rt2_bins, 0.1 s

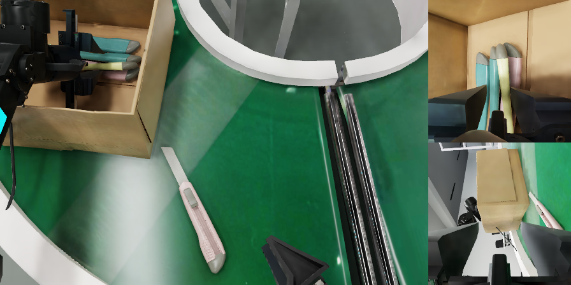R 349 -86 115, 72 69 -6, -9 0 -100, 52. L 646 252 59, 57 -23 -79, -82 -3 -57, 29. Camera 266 -15 698, 37 5 -93, 13 -99 0

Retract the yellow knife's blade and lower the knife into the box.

0 128 128 128 128 128 128 96 129 128 135 128 124 128 165
